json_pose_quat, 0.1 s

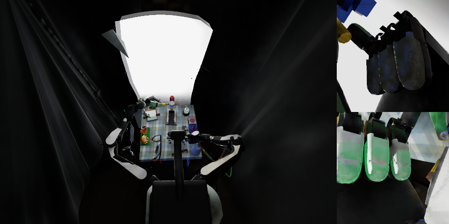R 345 -38 17, -15 2 -99, -8 -100 0, 28, tips 49 105 69, 59 58 79, 27 85 -5, 45 78 -12, 57 80 -32. L 564 86 249, 8 -97 23, 87 -5 -49, 12, tips 38 -92 71, 40 -58 76, 18 -76 6, 34 -76 -8, 49 -75 -21. Camera -171 38 1256, 55 -1 -84, -1 -100 0
{"right": {"position": [0.345, -0.038, 0.017], "rotation": [0.006, -0.996, 0.041, 0.076], "gripper": 0.028, "thumb": [0.049, 0.105, 0.069], "index": [0.059, 0.058, 0.079], "middle": [0.027, 0.085, -0.005], "ring": [0.045, 0.078, -0.012], "little": [0.057, 0.080, -0.032]}, "left": {"position": [0.564, 0.086, 0.249], "rotation": [0.417, 0.285, 0.551, -0.664], "gripper": 0.012, "thumb": [0.038, -0.092, 0.071], "index": [0.040, -0.058, 0.076], "middle": [0.018, -0.076, 0.006], "ring": [0.034, -0.076, -0.008], "little": [0.049, -0.075, -0.021]}}

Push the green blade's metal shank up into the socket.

{"right": {"position": [0.342, -0.038, 0.010], "rotation": [0.005, -0.996, 0.045, 0.083], "gripper": 0.000, "thumb": [0.050, 0.101, 0.068], "index": [0.059, 0.062, 0.078]}, "left": {"position": [0.564, 0.085, 0.249], "gripper": 0.000, "thumb": [0.038, -0.093, 0.071], "index": [0.040, -0.057, 0.076]}}
